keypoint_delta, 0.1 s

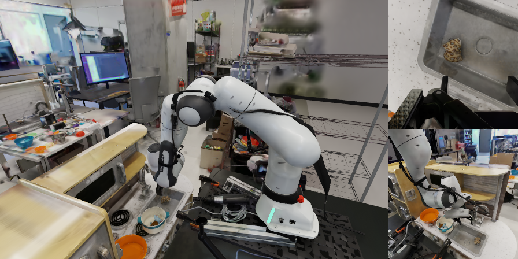R -184 783 892, -1 96 28, -2 28 -96, 75. Camera 894, 0 42 91, 100 0 0

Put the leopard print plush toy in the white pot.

R501503514491493511504503505
